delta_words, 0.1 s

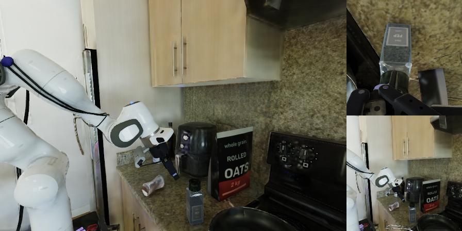R -1 341 646, 45 88 13, -26 -1 96, 89. Camera 530, 0 14 99, 100 2 0

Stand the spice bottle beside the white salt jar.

R right 15 up 9 near 22 tipaway 1 cw 1 tipright 3 close 1
